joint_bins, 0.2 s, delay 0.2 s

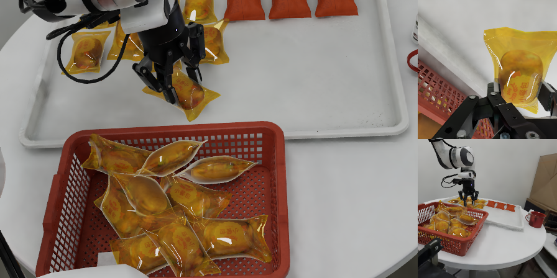R joints 29 53 -22 -94 11 134 128, 625 69 73, -13 -18 -97, 84 -54 -1, 48. Camera -97 -209 855, 61 21 -76, 19 -97 -12

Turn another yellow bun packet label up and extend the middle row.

128 128 128 128 128 128 128 24
